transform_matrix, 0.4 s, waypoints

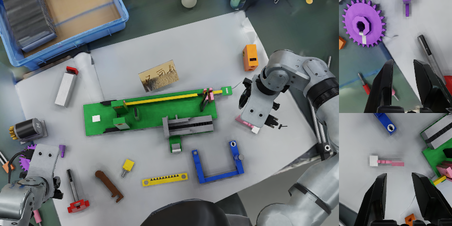R 233 -220 86, -24 23 -94, 71 71 -1, 32. L 214 285 57, 15 6 -99, -45 -89 -13, 25. Camera 155 4 824, 17 -5 -98, -30 -95 0
right matrix: -0.663 0.709 -0.241 0.233 0.669 0.705 0.234 -0.220 0.335 -0.006 -0.942 0.086; gripper: 0.032
left matrix: 0.881 -0.447 0.154 0.214 -0.460 -0.885 0.065 0.285 0.108 -0.128 -0.986 0.057; gripper: 0.025

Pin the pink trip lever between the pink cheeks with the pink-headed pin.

right matrix: -0.661 0.711 -0.241 0.233 0.672 0.703 0.233 -0.221 0.335 -0.008 -0.942 0.086
left matrix: 0.951 -0.295 0.090 0.198 -0.304 -0.948 0.098 0.319 0.057 -0.121 -0.991 0.069; gripper: 0.026
